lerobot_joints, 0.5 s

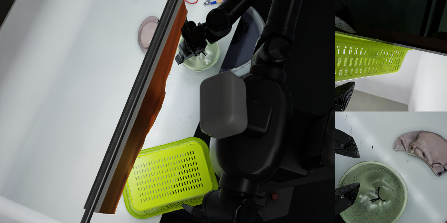R joints 80 -89 -50 -145 -148 -13 -70, 258 -305 115, 8 -6 -100, -68 -73 -1, 51. L joints 51 21 -16 -84 111 1 -75, 133 234 38, 98 -10 15, -13 22 97, 92. Camera 165 279 1669, 7 -22 -97, -96 -29 0
{"right_j1.pos": 79.8, "right_j2.pos": -89.5, "right_j3.pos": -49.7, "right_j4.pos": -144.8, "right_j5.pos": -148.5, "right_j6.pos": -13.3, "right_j7.pos": -69.5, "right_grip.pos": 55, "left_j1.pos": 50.6, "left_j2.pos": 20.9, "left_j3.pos": -16.3, "left_j4.pos": -84.2, "left_j5.pos": 111.0, "left_j6.pos": 1.1, "left_j7.pos": -75.0, "left_grip.pos": 100}

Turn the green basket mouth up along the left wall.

{"right_j1.pos": 79.8, "right_j2.pos": -89.5, "right_j3.pos": -49.7, "right_j4.pos": -144.8, "right_j5.pos": -148.5, "right_j6.pos": -13.3, "right_j7.pos": -69.5, "right_grip.pos": 55, "left_j1.pos": 59.3, "left_j2.pos": 23.2, "left_j3.pos": -13.7, "left_j4.pos": -100.5, "left_j5.pos": 110.9, "left_j6.pos": -2.4, "left_j7.pos": -68.4, "left_grip.pos": 100}
